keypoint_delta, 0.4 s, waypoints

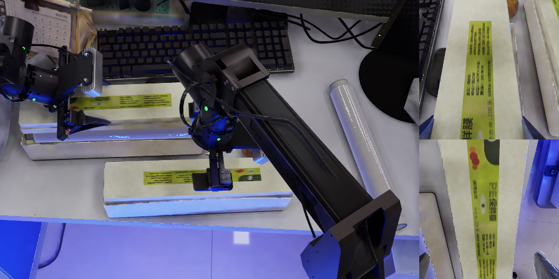R 48 712 362, -7 100 1, 7 2 -100, 85. L -132 718 475, 80 59 16, 10 13 -99, 70. Camera 848, 7 87 49, 100 -8 0

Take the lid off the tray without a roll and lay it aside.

R501501499500501504501499495 L498502500502484530512499449
